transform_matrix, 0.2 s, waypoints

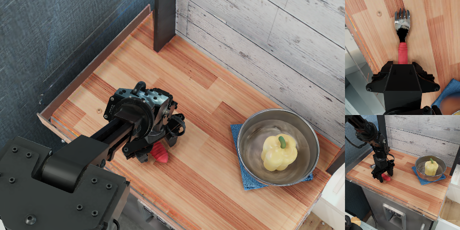R 259 82 16, 1 1 -100, 95 -32 1, 39. Camera 72 -102 771, 30 24 -92, 62 -78 0
matrix: 0.319 0.948 0.009 0.259 0.948 -0.319 0.008 0.082 0.010 0.006 -1.000 0.016; gripper: 0.039

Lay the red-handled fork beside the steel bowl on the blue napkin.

matrix: 0.314 0.950 0.006 0.258 0.949 -0.314 0.011 0.082 0.012 0.002 -1.000 0.010; gripper: 0.000
